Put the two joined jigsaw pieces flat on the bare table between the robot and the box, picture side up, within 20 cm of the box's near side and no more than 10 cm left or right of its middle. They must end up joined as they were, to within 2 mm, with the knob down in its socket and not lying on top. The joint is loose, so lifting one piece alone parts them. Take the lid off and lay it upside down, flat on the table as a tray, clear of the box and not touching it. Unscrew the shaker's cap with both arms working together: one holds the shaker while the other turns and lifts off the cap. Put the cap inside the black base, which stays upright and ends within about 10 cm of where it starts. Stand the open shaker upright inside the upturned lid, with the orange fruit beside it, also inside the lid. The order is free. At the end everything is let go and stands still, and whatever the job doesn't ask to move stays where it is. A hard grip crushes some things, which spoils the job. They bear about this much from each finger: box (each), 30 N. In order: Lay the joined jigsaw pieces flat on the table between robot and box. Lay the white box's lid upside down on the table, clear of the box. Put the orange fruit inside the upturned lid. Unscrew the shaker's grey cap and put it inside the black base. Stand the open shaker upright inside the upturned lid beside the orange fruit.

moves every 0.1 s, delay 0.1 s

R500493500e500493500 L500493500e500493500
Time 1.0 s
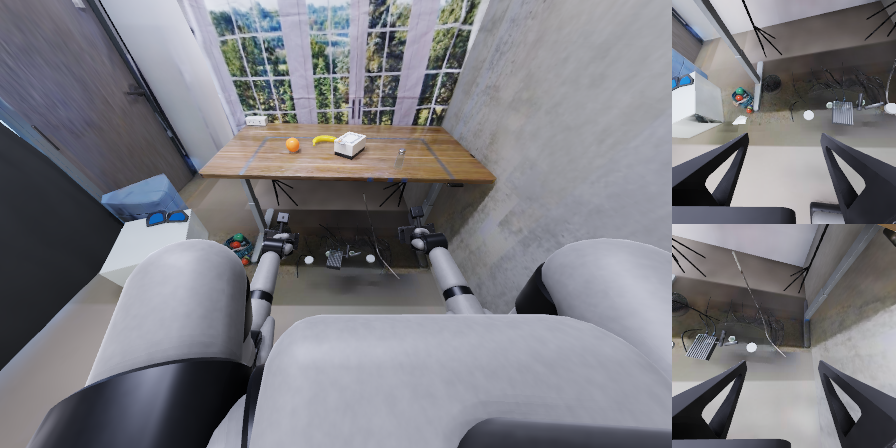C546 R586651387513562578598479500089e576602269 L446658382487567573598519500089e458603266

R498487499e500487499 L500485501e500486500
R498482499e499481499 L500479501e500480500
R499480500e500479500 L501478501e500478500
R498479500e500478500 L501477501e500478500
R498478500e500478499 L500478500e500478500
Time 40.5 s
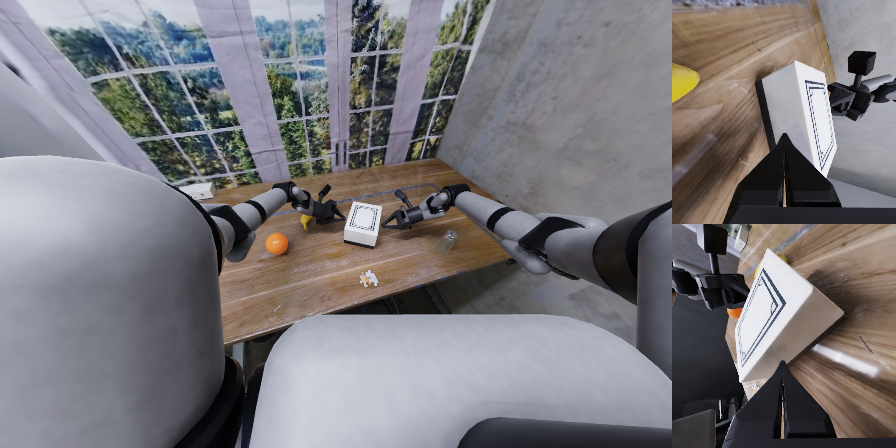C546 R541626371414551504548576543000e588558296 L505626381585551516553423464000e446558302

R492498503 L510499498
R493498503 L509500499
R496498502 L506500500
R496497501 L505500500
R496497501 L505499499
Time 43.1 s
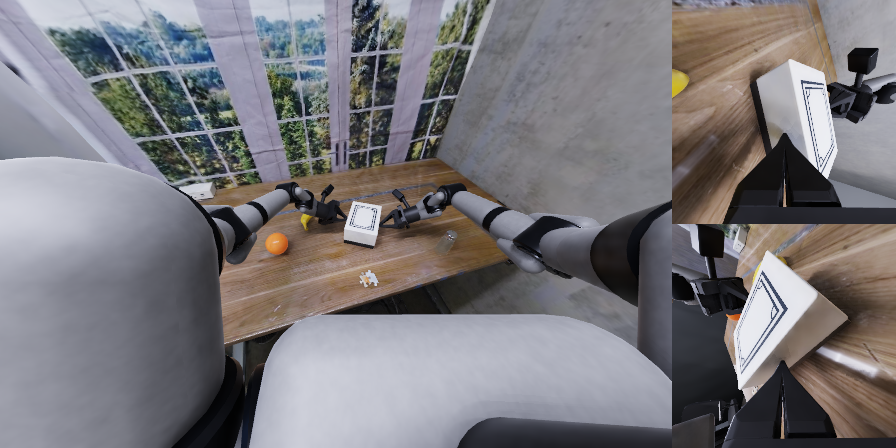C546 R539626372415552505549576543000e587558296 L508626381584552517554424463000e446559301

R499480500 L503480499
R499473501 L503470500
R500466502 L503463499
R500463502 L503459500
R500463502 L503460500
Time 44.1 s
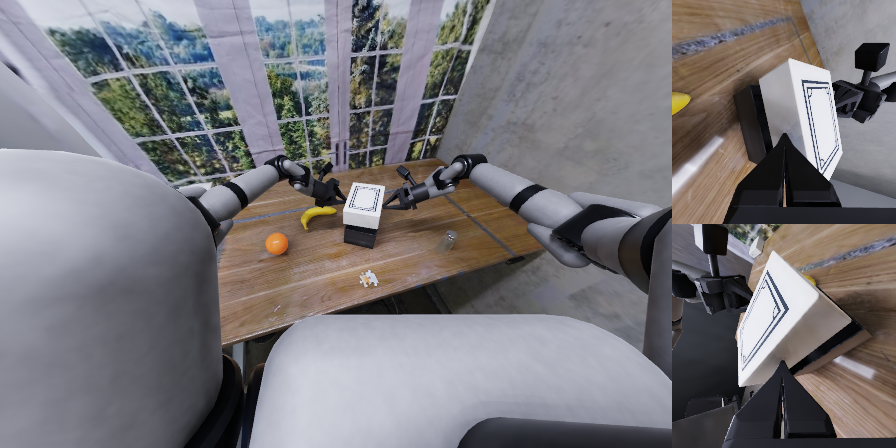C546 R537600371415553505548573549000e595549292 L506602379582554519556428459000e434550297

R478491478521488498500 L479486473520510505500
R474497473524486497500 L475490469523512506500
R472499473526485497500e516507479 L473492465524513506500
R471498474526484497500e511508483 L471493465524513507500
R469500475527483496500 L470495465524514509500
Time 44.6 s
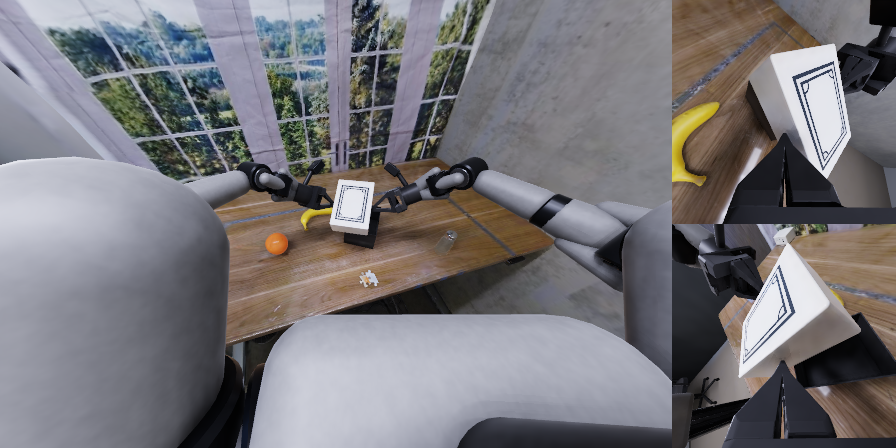C546 R524596360417555506535544583000e604549283 L493597366579556527554459426000e417542281

R469500477529483496500 L470496466525515510500
R468500479529483496500 L470498469526515510500
R468501480529482496500 L470500469525515511500
R468503483529482496500 L471502472524516512500
R468503486529482497500 L472502477524516513500
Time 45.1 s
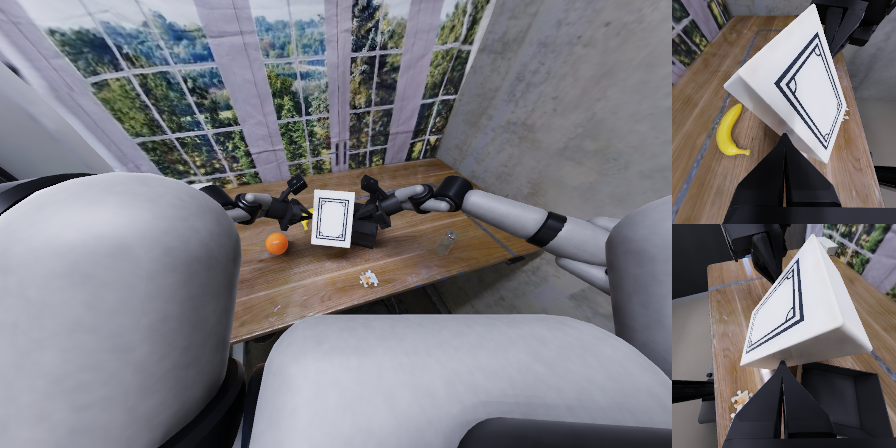C546 R510598349420559508506494600000e605552280 L477597352574558534537508407000e407531264

R470506490528482497500 L474507483524517514500
R473509492527482496500 L477510487524517514500
R476513497527483496500 L481513493524518514500
R478516500527483496500 L483514499525518514500
R484520503526484495500 L489516505524518514500
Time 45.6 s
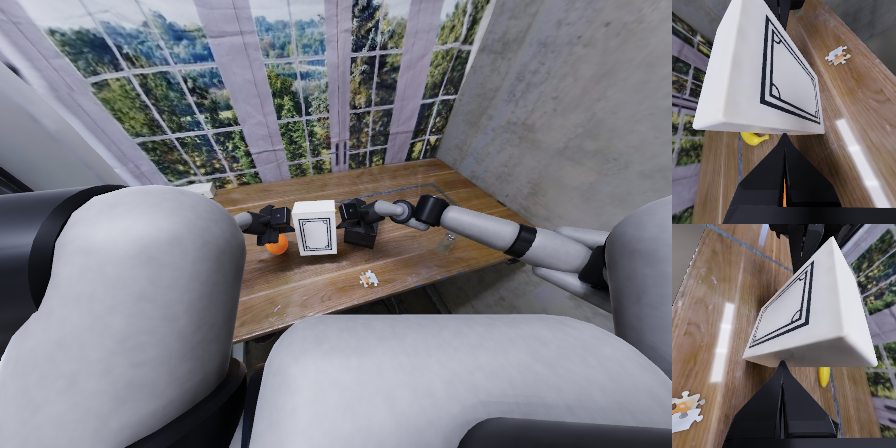C546 R498603346423562513472449582000e601558282 L464604344570562537500551414000e405528258

R488523505525485495500 L494519507522518513500
R492523507522487495500e488515504 L498518510520518511500
R494523507520488495500 L499517512519518511500
R496519507517490496500 L500514512517515509500
R497514508514492497500 L503511510514513507500
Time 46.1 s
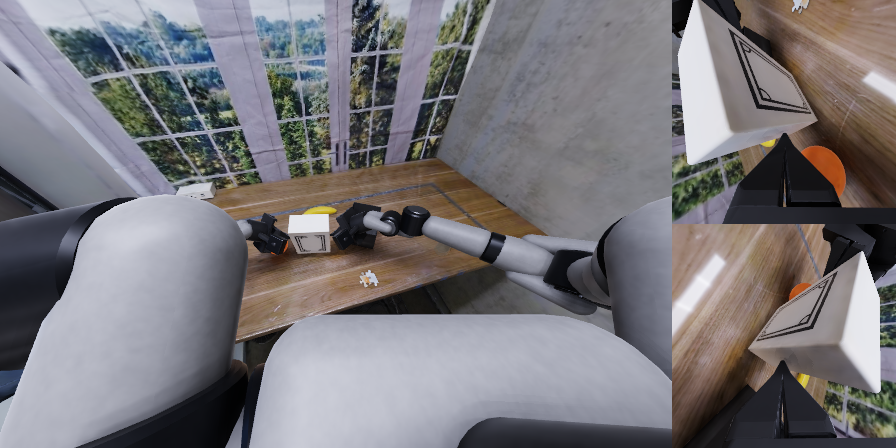C546 R494615350427565520448428546000e595564285 L461615348566565537461572442000e406538262

R497511504510493498500 L501507508509509504500
R497508501507495499500 L501503507507506503500
R497505491503497500500 L500503497504503501500
R498506483 L501503489
R498508475 L501505481
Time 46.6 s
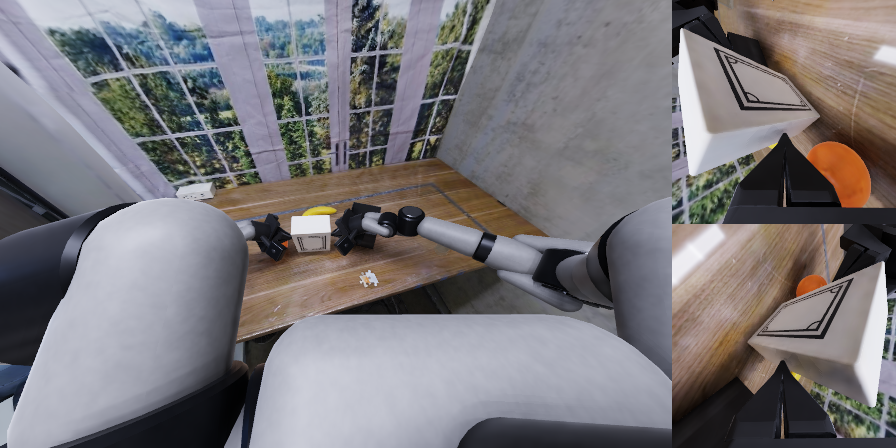C546 R494618353428565524442425532000e593565286 L461618350566564538451576457000e406543264

R499511472 L502507477
R499515469 L502512475
R499519469 L502514475
R499522471 L502517476
R500522474 L503517479
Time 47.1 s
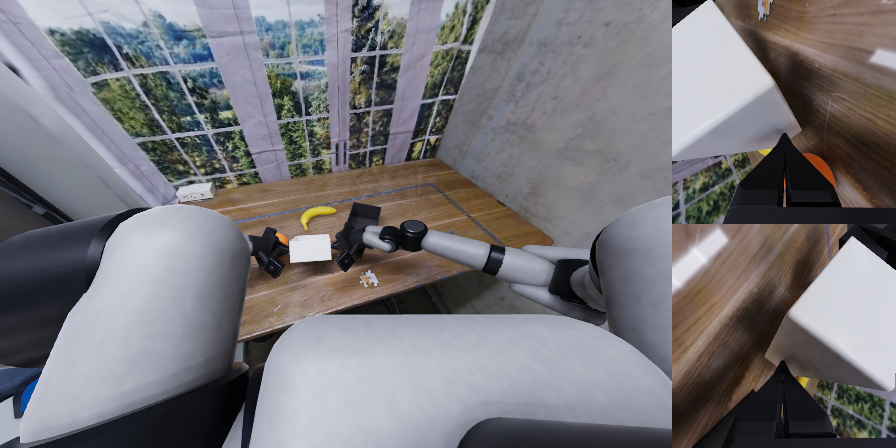C546 R494623342428565523442425532000e596566282 L461623339566565538451575457000e405541260

R500519481 L503513486
R499517484 L503512489
R499515488 L503510492
R500515490 L503509495
R499511493 L502506498
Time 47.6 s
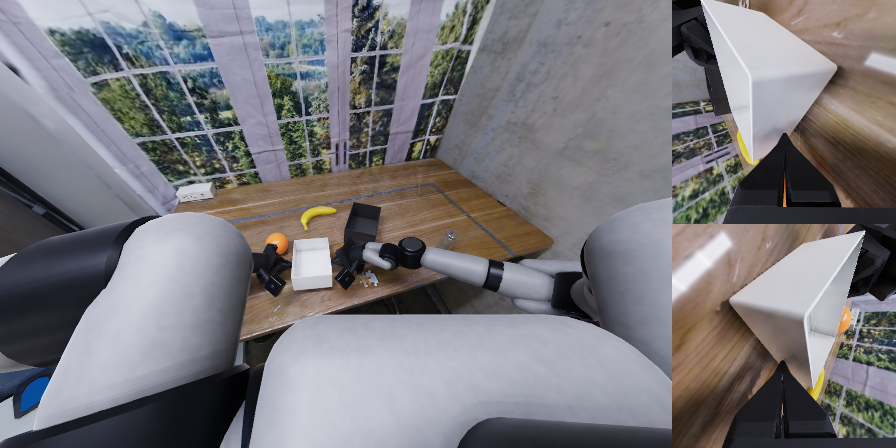C546 R494632336428566523442425532000e597569279 L462632332566565537450575456000e405543259

R498508493 L501504500
R497504494 L500500502
R497502495 L500498503
R498501496 L500497504
R497501496 L500497504
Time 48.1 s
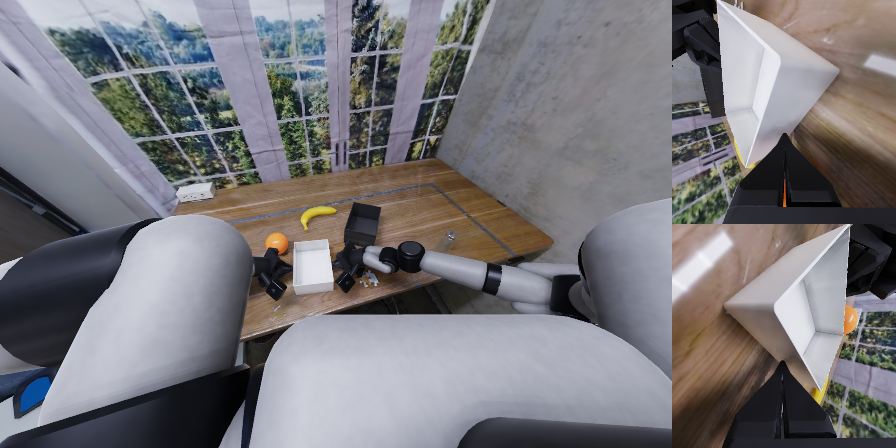C546 R495634335428566523442425532000e597569278 L462634331567565537451575456000e405544258

R498501496 L500497503
R498501496 L500497503
R498501496 L500497503
R498501496 L500497503
R498501496 L500497503
R498501496 L500497503
R498501496 L501497503
R498501496 L500497503
R498501496 L500497503
R510499497 L490495502
R523497499 L478493500
R536488489 L475484499
R546484482 L474477502500499504500
R556486485495506503514 L478471503500499503500
R563495489489510509508 L482470504
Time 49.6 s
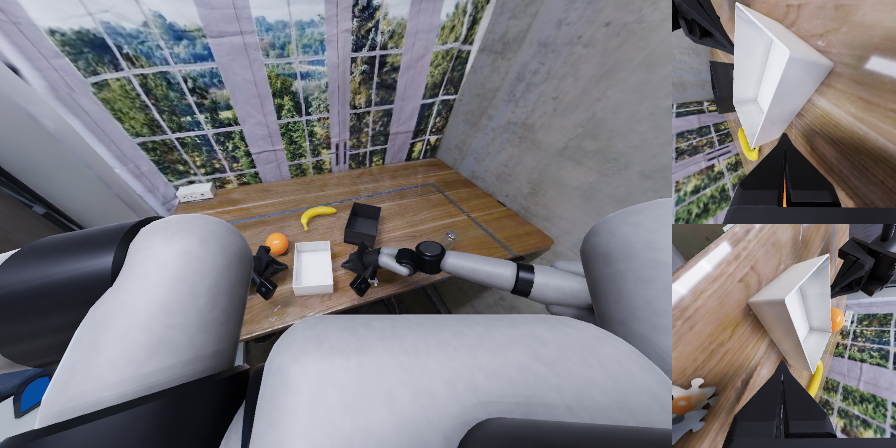C546 R504627329424562521446423533002e605561273 L457628330568563537452577457000e404539257

R572503497484515512511 L481477505496494502514
R575505502482518514506 L482480508491489500511
R576507502481518516513 L482486511487486500523
R576506501481518516510 L482489513485484500516
R575504502481519516514 L482490513485483500525
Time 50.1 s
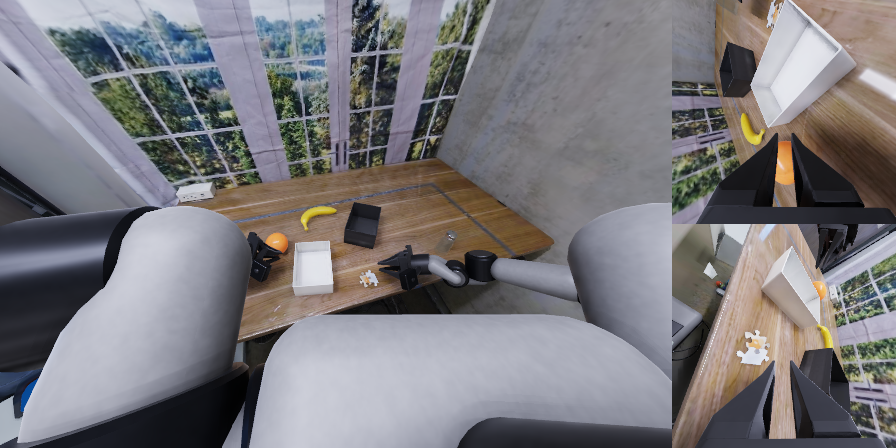C546 R535625327415546524479427565020e613549264 L454618333566565537464571440020e404530256

R573503501481519516510 L479491515485482500517
R574503502481518516515 L479491515485482500525
R574504500480517516511 L480491514485482500517
R573504499480518516514 L479493513485482501525
R571503498481518516510 L480493512485483500517
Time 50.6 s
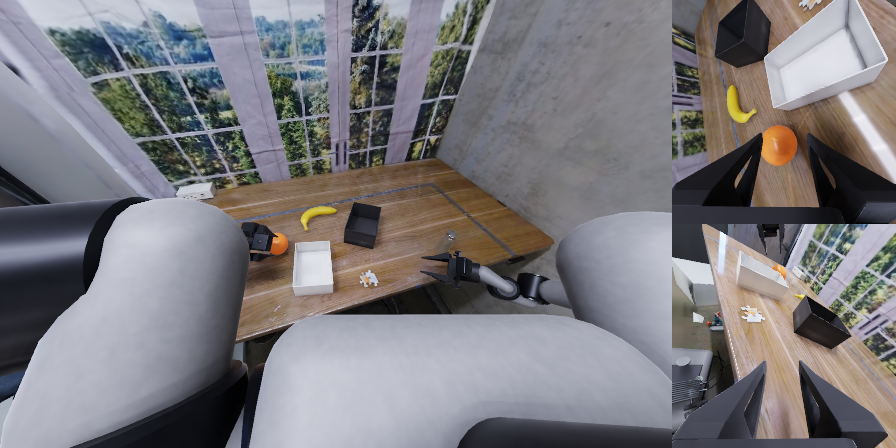C546 R568625329412527539524455586042e615549261 L449614339558572537490551415057e405526256

R569504497481517516514 L481495511484483499515
R567505497480516516510 L480496511484483499507
R557504501484515514516 L480497510485483499509
R550506506487514511512 L478498510485482499506
R536505516494511507518 L478498511485482499508
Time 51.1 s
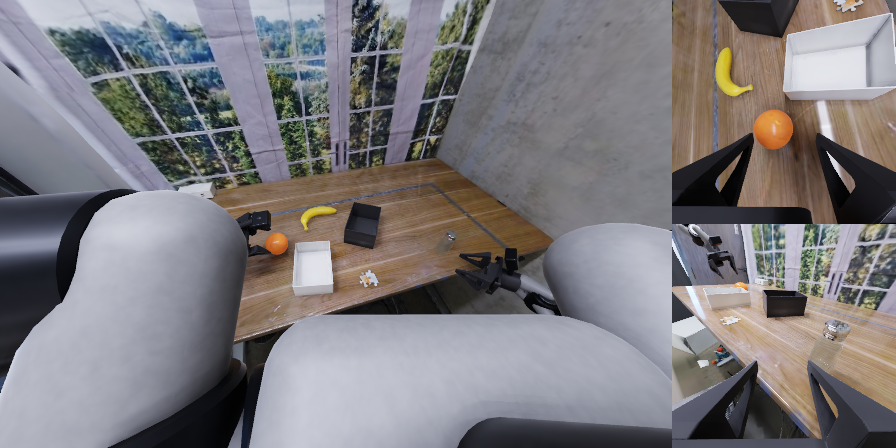C546 R596625331419514557557495582064e614554258 L443614343553579531518524405078e405524256

R524507522500509504513 L478498511485482499506
R513508527503509504518 L479498511485483499509
R509509528502509504513 L479498510485483498506
R508507515500506502507 L485496508492489499500
R508503504 L489496504498496501500
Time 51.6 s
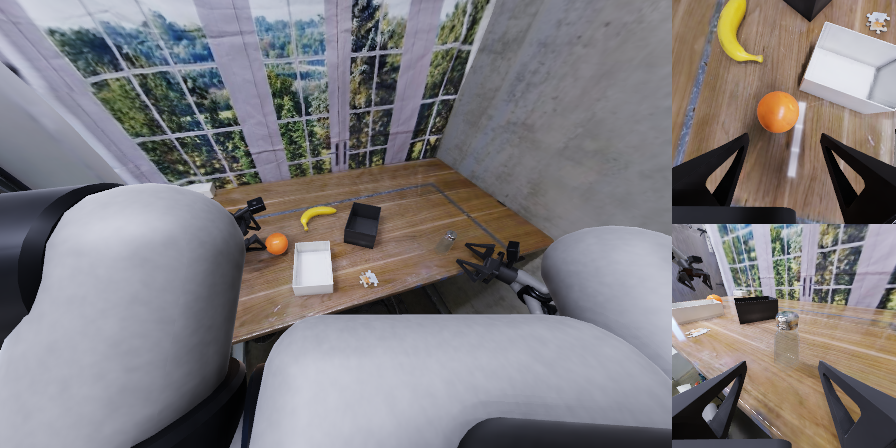C546 R603627342427506568568500573089e612563260 L437615347549584523545498411088e405527259

R509501499 L491496502
R510500499 L490496502
R510500499 L490496502
R510500499 L490496502
R508500499 L492497501
R505500500 L494498500
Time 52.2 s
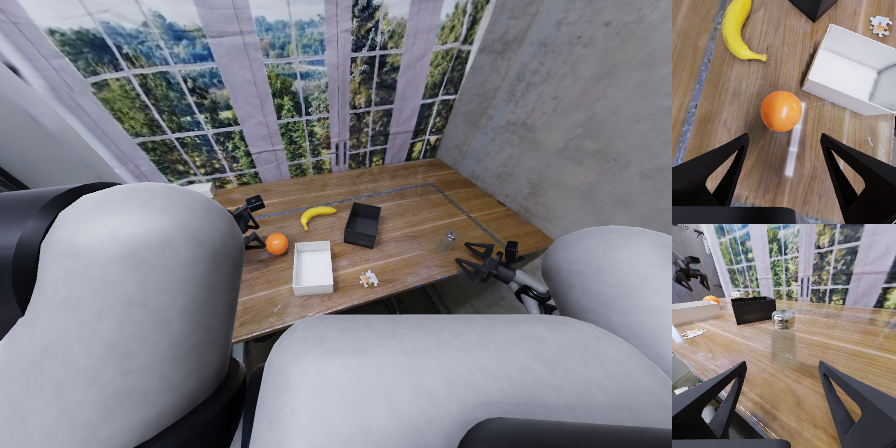C546 R604628343428506569569501572089e611564260 L436614348549584524547498412088e405527260

R502500500 L496499500
L498499500
hold
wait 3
R492501507 L506510504
R483503513 L512521509
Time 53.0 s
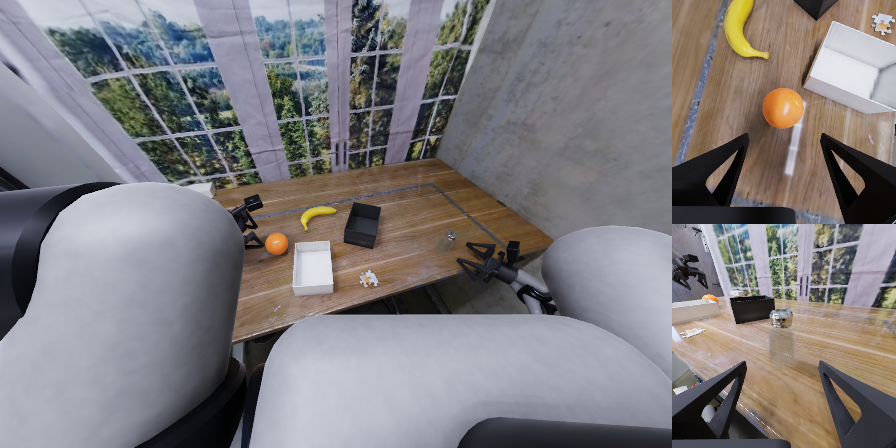C546 R605628343428507569570500572089e611564260 L435614348548585524548498412088e406527260

R479501516 L517528511
R479500516 L519530508
R481499515 L516526508
R481499515 L514522509
R483499513 L513520507
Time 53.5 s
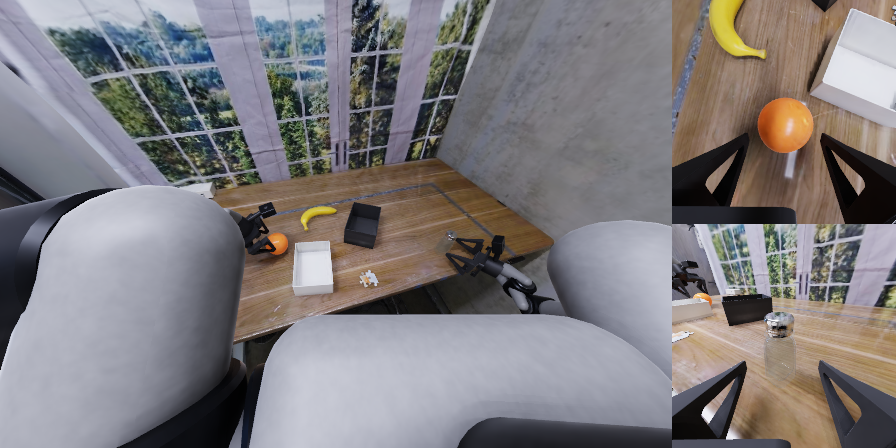C546 R598629350429507570570500571089e609565263 L441626352548585523547497412088e407537265

R484499512 L513520506
R489500508 L508514503
R492500504 L504508502
R495500502500499500492 L500503501501500501492
R496500501500499500492 L498502501501499501492
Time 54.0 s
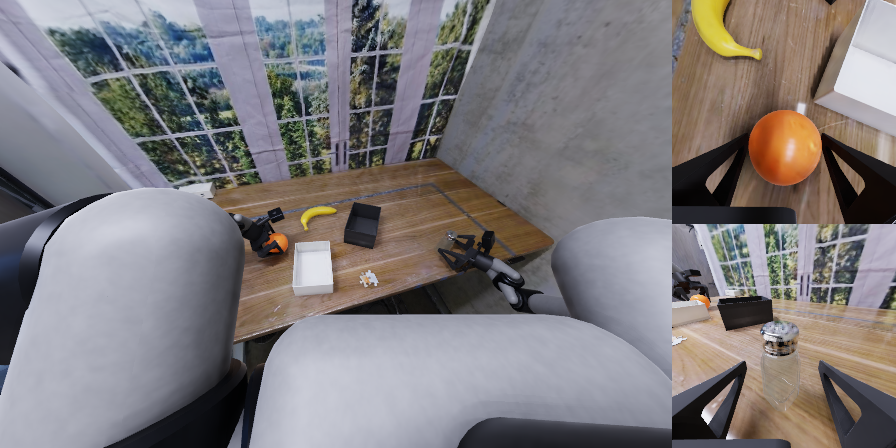C546 R594629354429507570570500571088e608566265 L445632354548585523547497412087e408544268

R497499501501499500485 L501502501500500500485
R497500500500499500485 L501502500500500500485
R496500500500499500485 L501502500500500500485
R497499500501499500485 L501501499500500500485
R498499500500500500485 L501501499500500500485
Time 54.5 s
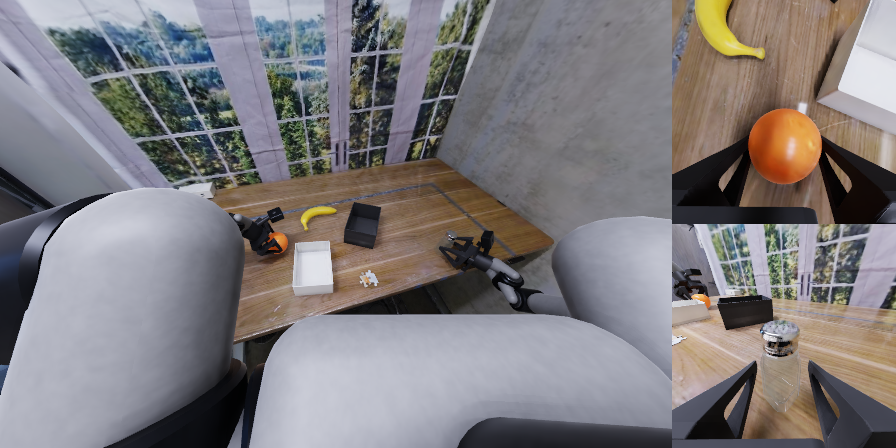C546 R594629354428507570570500572060e608566265 L445632354548585524547498412073e408544268

R499499500500500500485 L501501499500500500492
R500499500500500500485 L500501499500500500492
R500499501501500500485 L500501499500500500492
R500499500501500500492
R500499500500500500492
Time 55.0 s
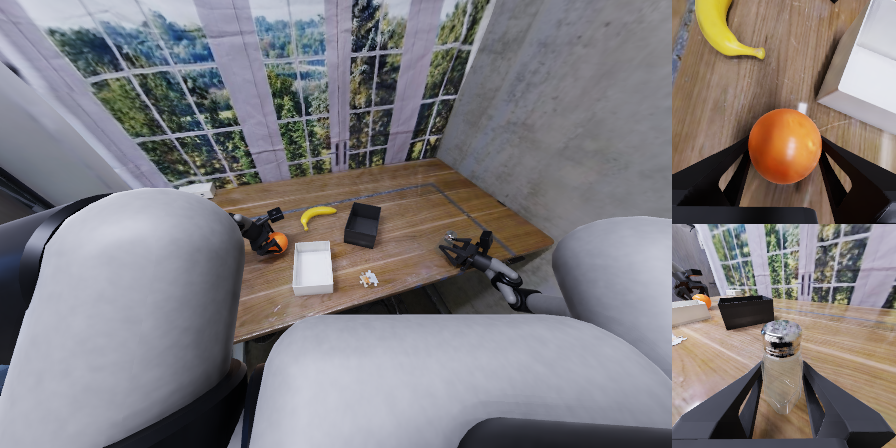C546 R593629354428507569570500572046e608565265 L445632354548585524547498412073e408544268

R500492500500500500492 L500494500
R500486499 L500488500
R498483500 L501469500
R496483500501500500490 L500453501
R485489496500495500490 L507449501501498500490
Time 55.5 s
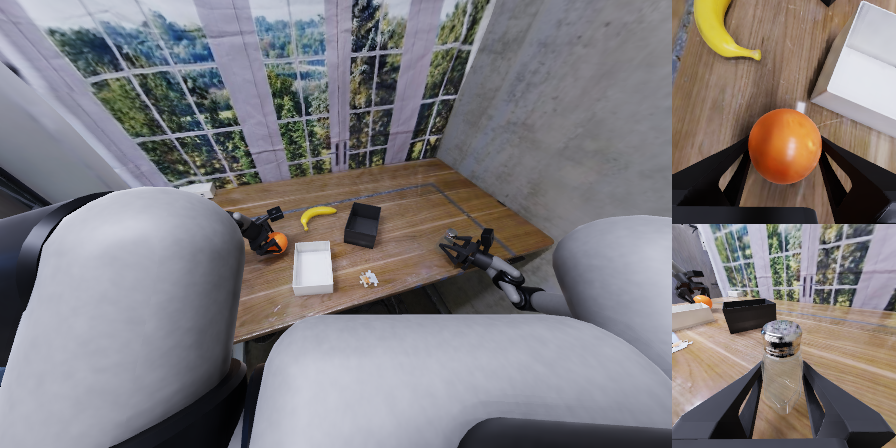C546 R591626353427507569569501573046e610562264 L445627353547585523548497412073e407540267

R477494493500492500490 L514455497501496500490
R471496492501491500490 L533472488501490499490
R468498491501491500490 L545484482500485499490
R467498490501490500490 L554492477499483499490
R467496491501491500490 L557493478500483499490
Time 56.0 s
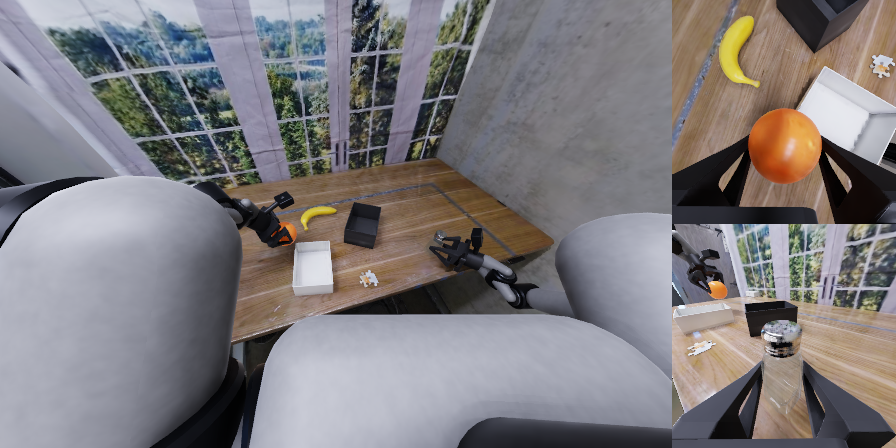C546 R579625348419508558558501582046e611559264 L458613348542585532563498422073e407531264

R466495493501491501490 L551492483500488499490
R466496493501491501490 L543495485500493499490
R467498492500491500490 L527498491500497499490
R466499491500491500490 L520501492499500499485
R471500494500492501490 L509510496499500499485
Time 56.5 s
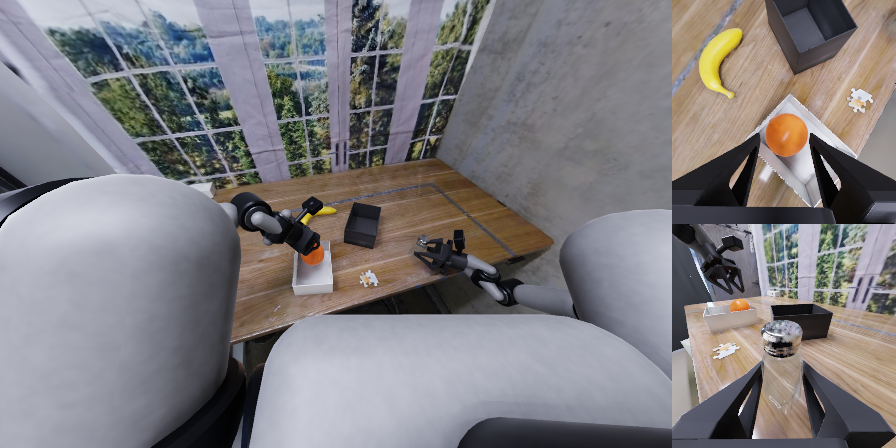C546 R563624343410508543543500590046e610559266 L478612341536584540575499434060e409538268

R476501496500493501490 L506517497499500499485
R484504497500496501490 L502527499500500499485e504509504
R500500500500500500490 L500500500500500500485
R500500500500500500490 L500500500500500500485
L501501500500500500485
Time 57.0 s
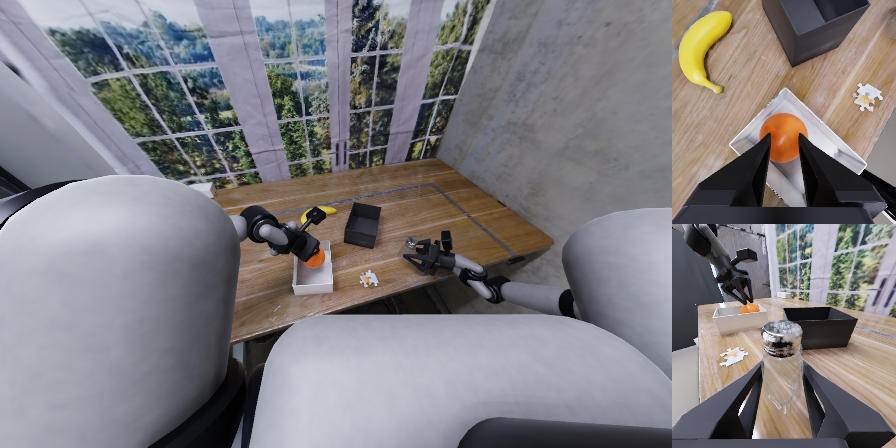C546 R555625342407507537537500593046e609561267 L479618340536585539575499434030e410541270

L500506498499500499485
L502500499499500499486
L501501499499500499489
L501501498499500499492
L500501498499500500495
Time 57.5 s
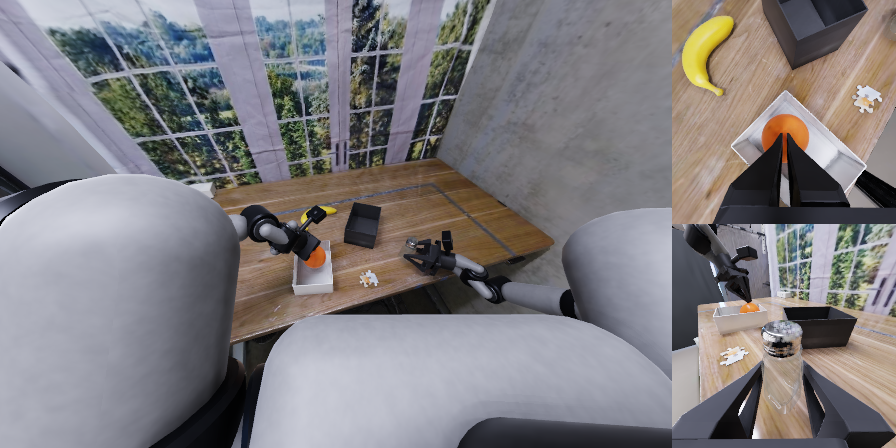C546 R555625342407507537537500593046e609561267 L480619340536584540575499434002e410541270

L499502498
L499501499
hold
R499502500 L500501499499502500522
R499504499 L500500498499503499522
R498506499 L501501498499504499539
R498506499 L501500499500504500525
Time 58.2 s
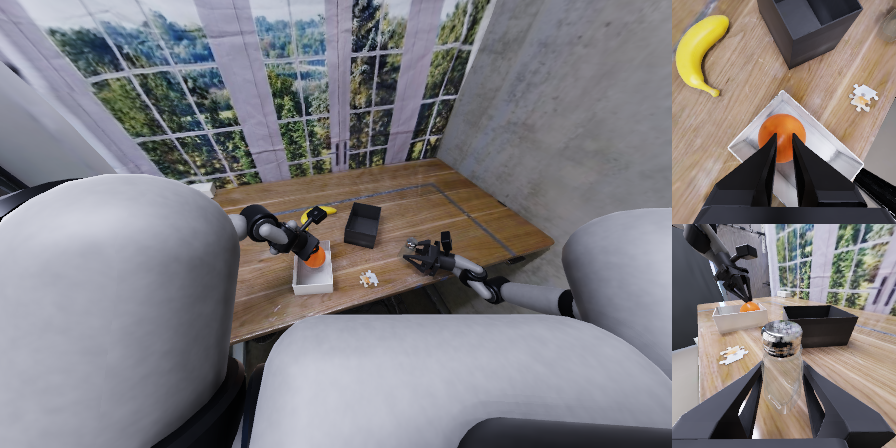C546 R555626342407507537537500593046e608562267 L480619340538584538573498432023e410541270

R498505500 L500499500500504500535
R498504500 L501499499500504499524
R498504500 L500498500500504499535
R498504499 L501497500500504499524
L502497501501503499514
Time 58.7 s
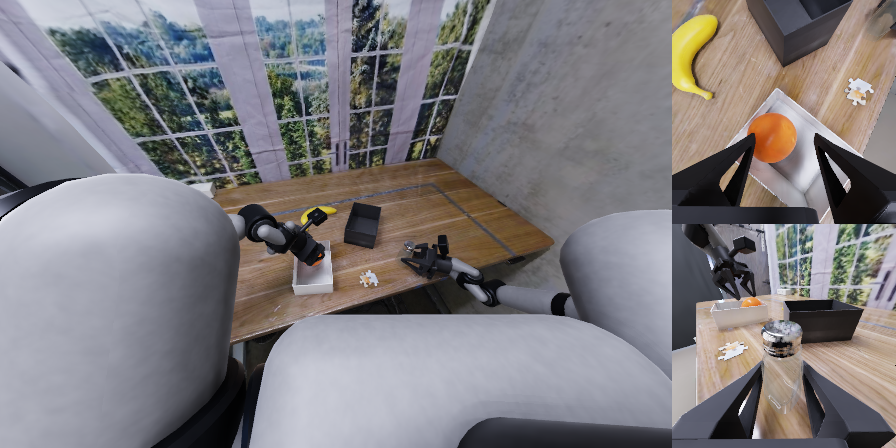C546 R554629341407507537537501593046e607564267 L480620338541585534569496427078e410540270

L501496503
L501496503
L501496503
L501496503
L501496503
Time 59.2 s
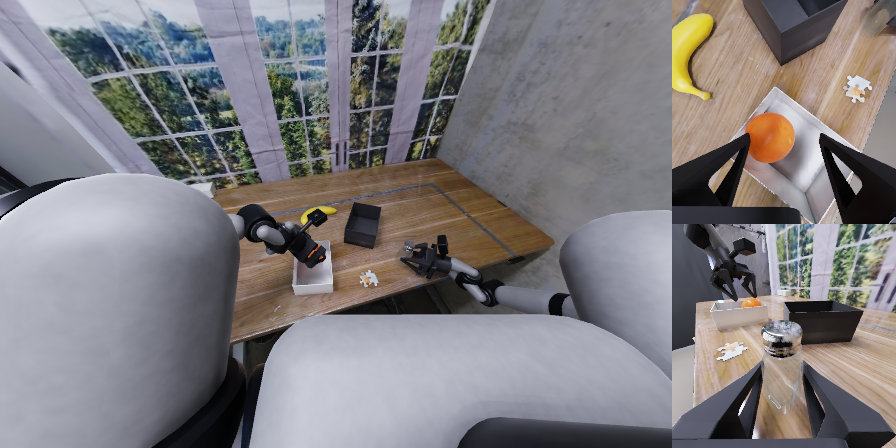C546 R554629342407507537537500593046e607565267 L480620338541585533567496426085e410540269

L501496502
L501497502
L501498501
L501498501
L501498501
hold
L499506503
L496513506
L494518508
L495519506
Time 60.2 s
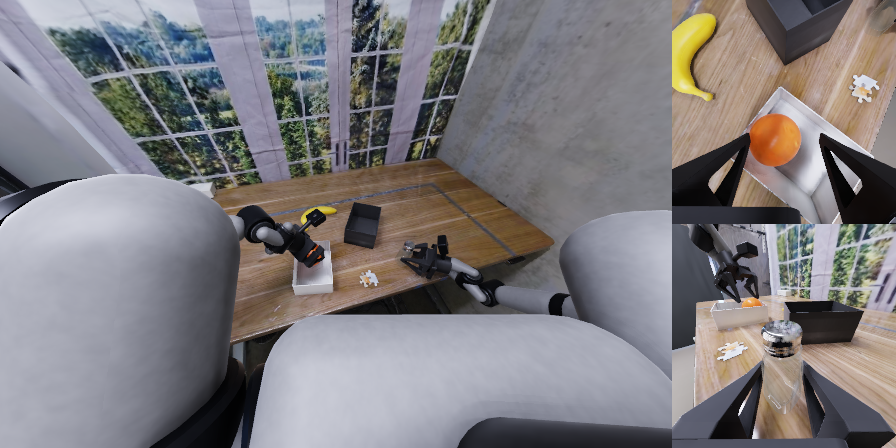C546 R554629342407507537537500593046e607565267 L479622340541584534567497426085e410541270

L497518505
L497517506
L498511505
L498508501
L498507498498499501492
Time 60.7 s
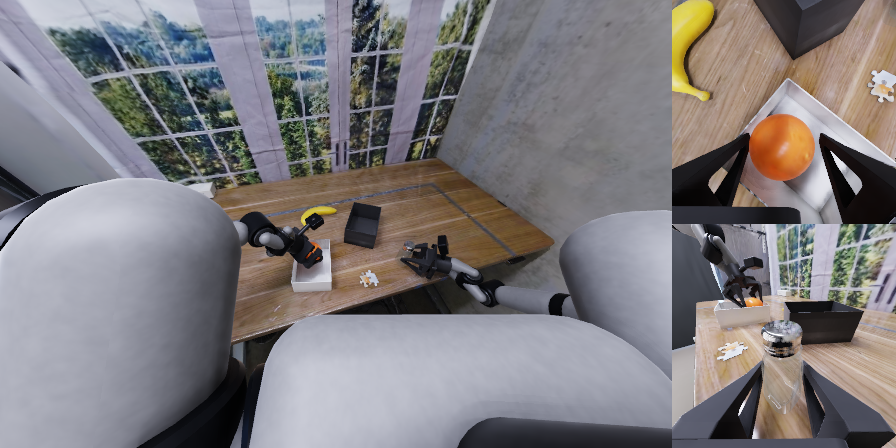C546 R554629341407507537537500593046e607565267 L478628343542584535567497426085e411545271

L497507498498499501492
L499506498499499500485
L499505497498500500485
L498505496498500501485
L498505496499500501485
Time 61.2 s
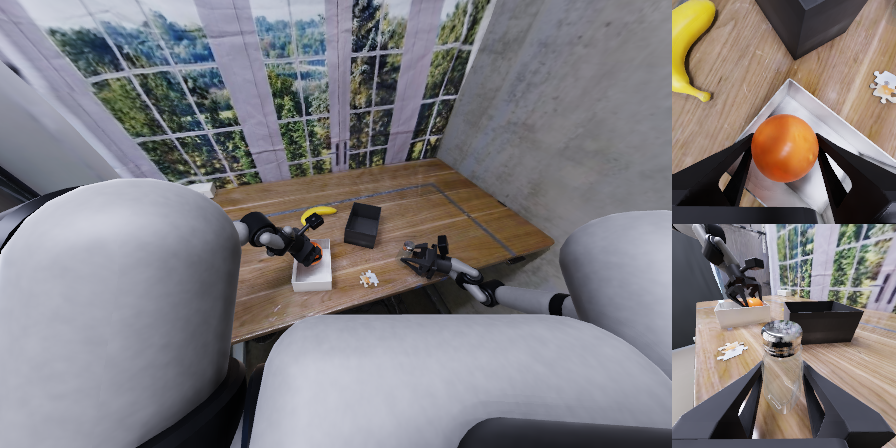C546 R554629341407507537537499593046e607565267 L478629344542584535567497426073e411546271

L499504497499500501492
L499504497499500500492
L500499495499500500492
L501493494
L503488493
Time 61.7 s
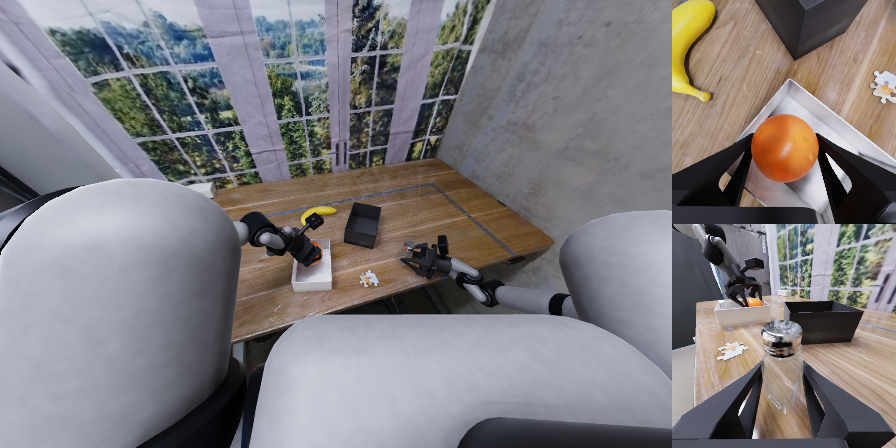C546 R554629341407507537537499593046e607565267 L478629343542584534567497426073e411546271

L504484496
L503490499
L502499499
L502505498
L503507499
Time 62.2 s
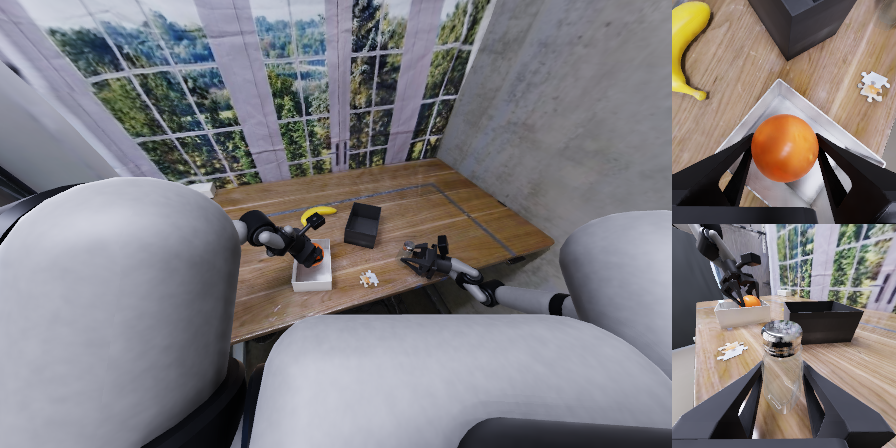C546 R554629341407507537537499593046e607565267 L479627341543584533567495426073e410544270

L503508499
L502508499
L502504500
L500504499
L500504498
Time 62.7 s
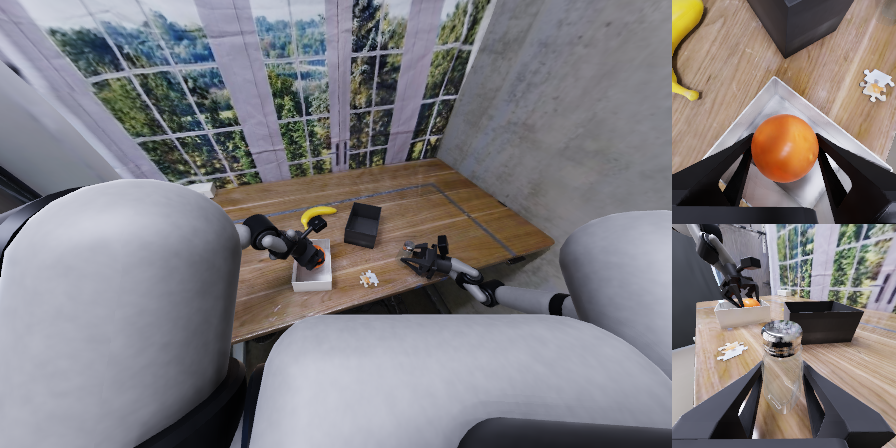C546 R554629341407507537537499593046e607565267 L480629341543584534567496426073e411546271

L499504498
L499504498
L499504498
L499504498
L499504498
L499504498
L499504498
L499504498
L499504498
L499504498
L499504498
L499504498
L499504498
L499504498
L499504498
L499504498499499501514
L499504498499499501513
L500503498499500500509
hold
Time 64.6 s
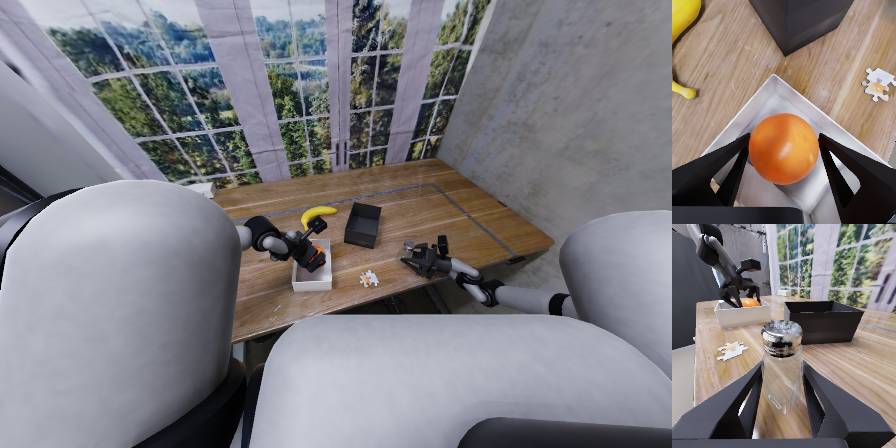C546 R554629341407507537537499593046e607565267 L480630340542584534567496426083e411546271

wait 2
L499487500
L499475500
L507464500500511504500
L515460502500523508500
L522457504500531510500
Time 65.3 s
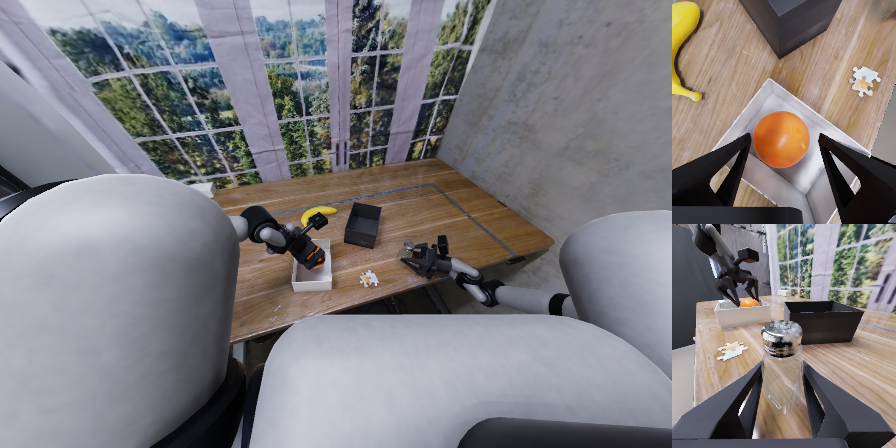C546 R554629341407507537537499593046e607565267 L480623339541587527560497420083e411541272

L527458502499535510500
L529463502500536510500
L528468503501536510500
L529477503503534507500
L532481504506534503500
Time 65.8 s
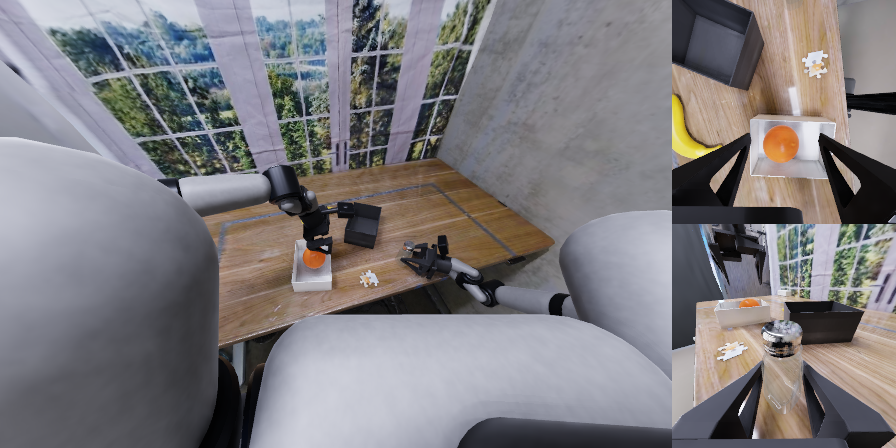C546 R554629341407507537537499593046e607565267 L492608339533594502504500400083e418531282

L533489501506533502496
L532494500506533503500
L533496499506533503494
L534494500506533503500
L533495500506534503495
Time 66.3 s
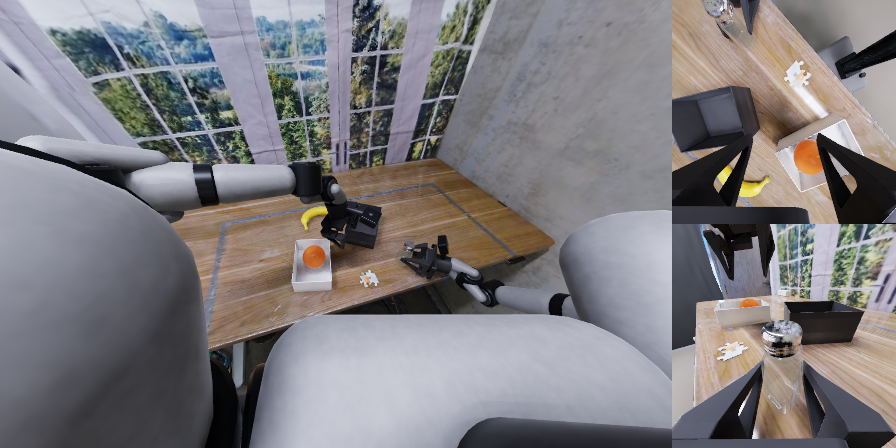C546 R554629341407507537537499593046e607565267 L507605339527596493448508415078e426529290

L533496499506534502500
L533496499506533503500
L533495500506533503500
L534494500506533503495
L533493501506533502495
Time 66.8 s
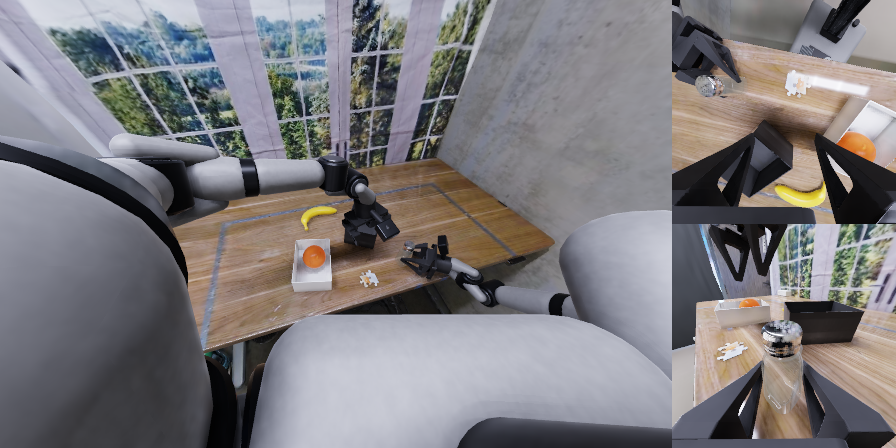C546 R554629341407507537537499593046e607565267 L522605339516598489410510459073e438532299

L534494501506533502494
L534494501507533502500
L535495499507533503500
L535494499506534503500
L536494499506534502495
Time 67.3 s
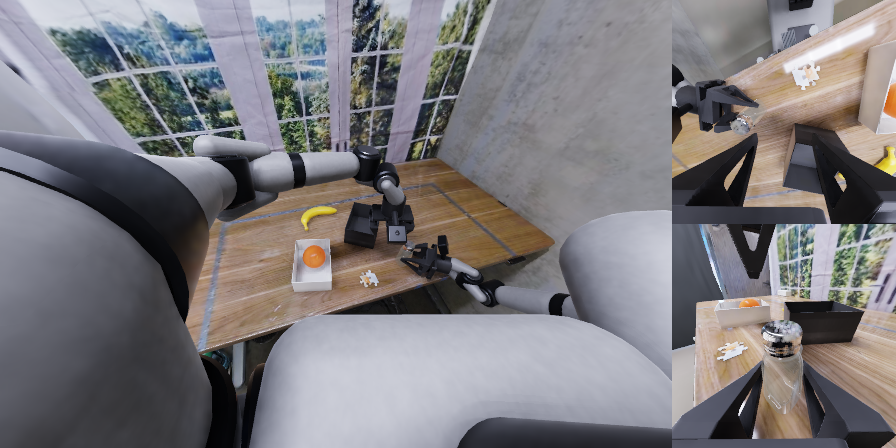C546 R554629341407507537537499593046e607565267 L536605339505600493402506516066e456535307

L536494499506533502495
L533499499505527502495
L531502500504521501500
L526507501502511500500e535504498
L523511501500504499500e529506497
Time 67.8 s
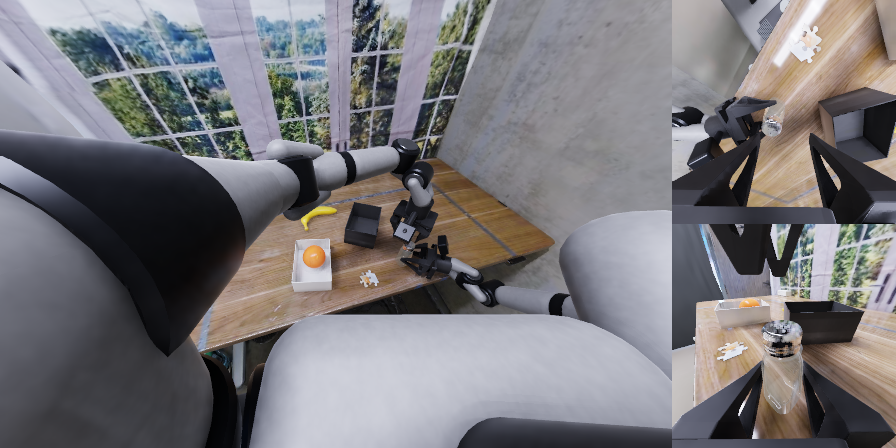C546 R554629341407507537537499593046e607565267 L550606341498600501419498558060e478537309

L515506500
L508500498
L504496499
L502496501
L502496500
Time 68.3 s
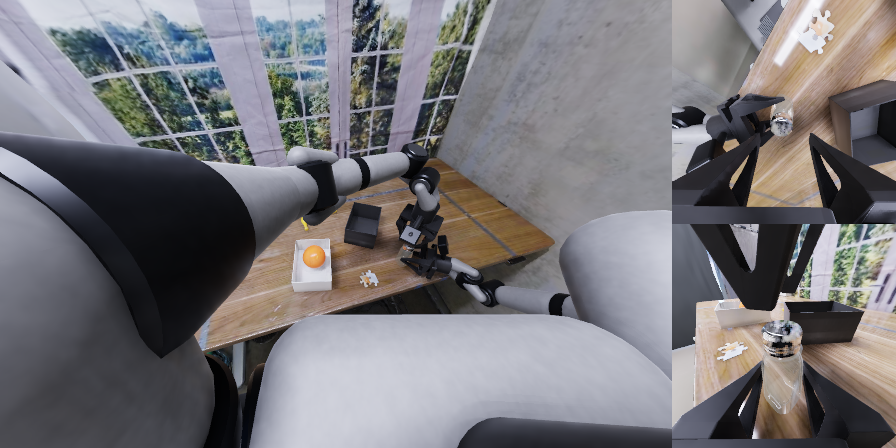C546 R554629341407507537537499593046e607565267 L554609341499600501420499560060e485539308

L502497500
L502497500
L501498500
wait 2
L504510501
L507520503
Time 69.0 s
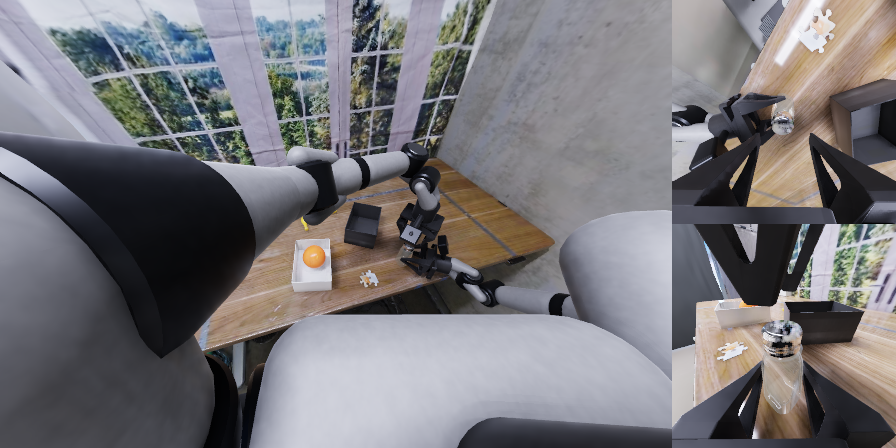C546 R554629341407507537537499593046e607565267 L555609342499600501420499560060e485540308

L506523499499500500494
L503520497499500500494
L502511498499499500488
L500507499499499500490
L500503499499500500488
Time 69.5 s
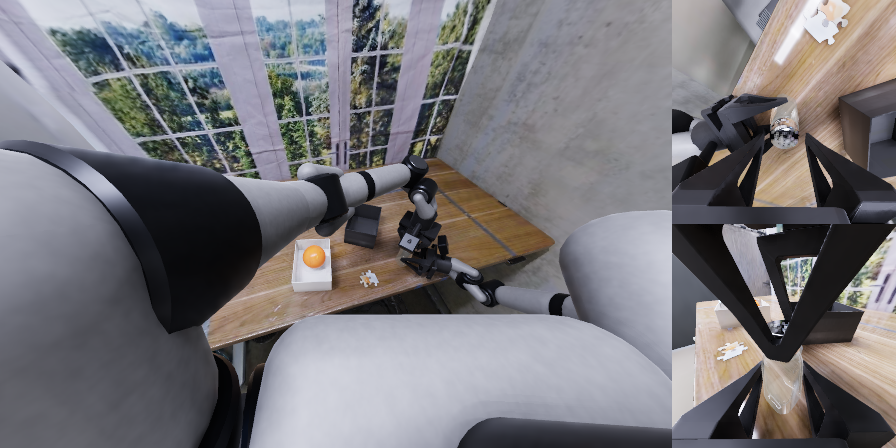C546 R554629341407507537537499593046e607565267 L556617342499600501420499560047e488545308

L500501499499500500488
L500500500500499500488
L500500500500499500488
L500501500500500500488
L500500500500500500488
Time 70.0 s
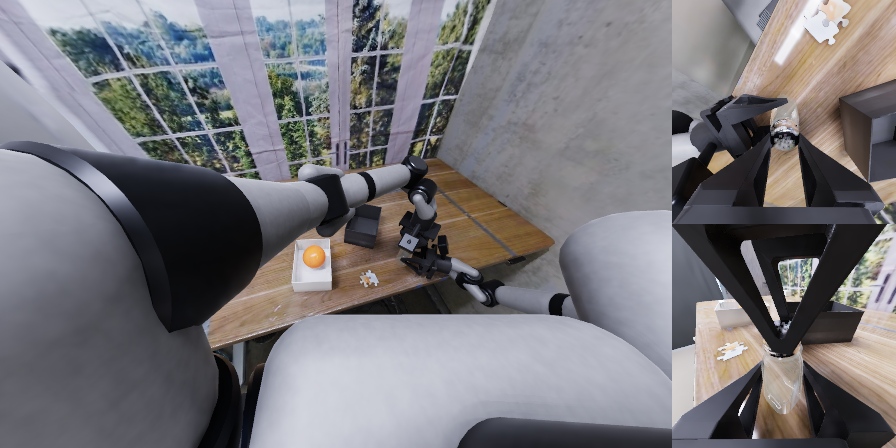C546 R554629342407507537537499593046e607565267 L556617342499600501420499560032e488545307

L500501500500499500494
L500501500500499500494
L500500500500483500494
L500500499500467500504
L497500499499461500500
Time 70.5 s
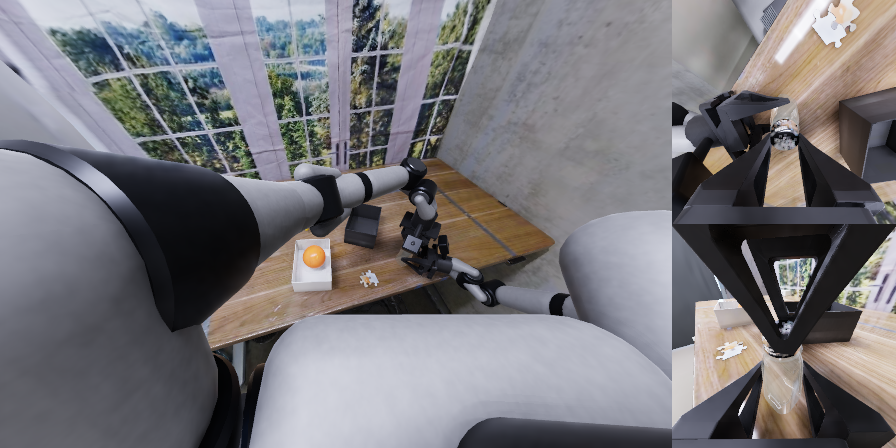C546 R554629342407507537537499593046e607565267 L557617342499600502412498547032e485545308

L496500499499461500500
L496500498499461500500e479496500
L497500498500461500500e486492500
L498500497500462500500
L499499497499462500500
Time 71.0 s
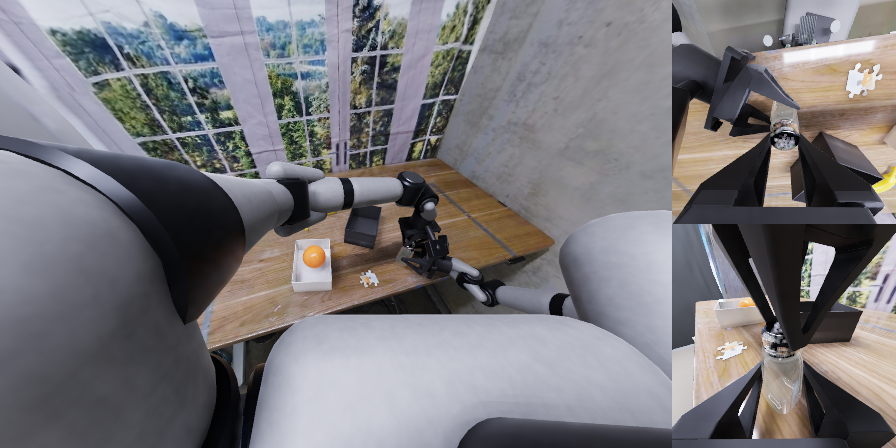C546 R554629342407507537537499593046e607565267 L556617342499600501403499476032e474545308

L499500498499462500500
L500499498500462500500e509497499
L500499498500462500500e514495500
L501501497500462500500
L501501498500461500500
